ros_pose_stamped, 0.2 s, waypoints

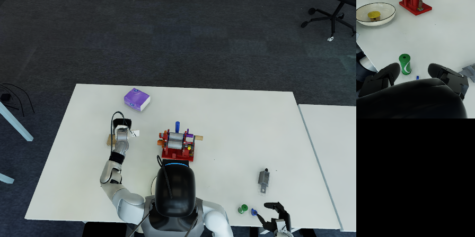R 47 -370 103, 58 65 -50, 75 -67 0, 46, tips -16 56 131, -17 110 128, -50 43 60. L 393 247 87, -4 5 -100, 100 -4 -5, 85, tips 16 33 125, 15 130 133, 45 40 55. Camera -152 3 1053, 56 -1 -83, 2 -100 3
right_pose: {position: {x: 0.0473, y: -0.3697, z: 0.1033}, orientation: {x: -0.791, y: -0.354, z: -0.456, w: 0.205}}
right_gripper: {position: 0.0459}
right_thumb: {thumb_x: -0.0158, thumb_y: 0.0556, thumb_z: 0.1309}
right_index: {index_x: -0.0172, index_y: 0.1104, index_z: 0.1280}
right_middle: {middle_x: -0.0498, middle_y: 0.0429, middle_z: 0.0598}
left_pose: {position: {x: 0.3931, y: 0.2468, z: 0.0874}, orientation: {x: -0.720, y: -0.693, z: -0.002, w: 0.034}}
left_gripper: {position: 0.0846}
left_thumb: {thumb_x: 0.0162, thumb_y: 0.0331, thumb_z: 0.1247}
left_index: {index_x: 0.0154, index_y: 0.1301, index_z: 0.1333}
left_middle: {middle_x: 0.0450, middle_y: 0.0398, middle_z: 0.0547}

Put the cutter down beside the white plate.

right_pose: {position: {x: 0.0468, y: -0.3699, z: 0.1033}, orientation: {x: -0.791, y: -0.353, z: -0.455, w: 0.204}}
right_gripper: {position: 0.0516}
right_thumb: {thumb_x: -0.0157, thumb_y: 0.0562, thumb_z: 0.1308}
right_index: {index_x: -0.0169, index_y: 0.1095, index_z: 0.1279}
right_middle: {middle_x: -0.0497, middle_y: 0.0429, middle_z: 0.0596}
left_pose: {position: {x: 0.3950, y: 0.2549, z: 0.0829}, orientation: {x: -0.725, y: -0.683, z: -0.064, w: 0.062}}
left_gripper: {position: 0.0906}
left_thumb: {thumb_x: 0.0161, thumb_y: 0.0332, thumb_z: 0.1247}
left_index: {index_x: 0.0152, index_y: 0.1294, index_z: 0.1333}
